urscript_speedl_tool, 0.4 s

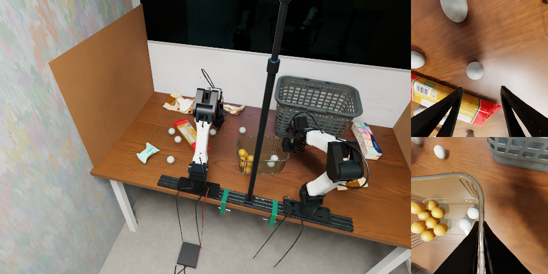R 413 900 899, -13 85 52, 99 13 3, 7. L 54 942 1117, 1 99 11, 76 7 -64, 60. Camera 1022, 0 68 74, 100 0 0

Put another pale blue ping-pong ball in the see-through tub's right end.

speedl(in_tool([0.000, 0.000, 0.000, 0.00, 0.00, 0.00]), a=5) # right
rq_move(255) # right
speedl(in_tool([0.002, -0.010, 0.021, 0.00, 0.00, 0.00]), a=5) # left
rq_move(98) # left
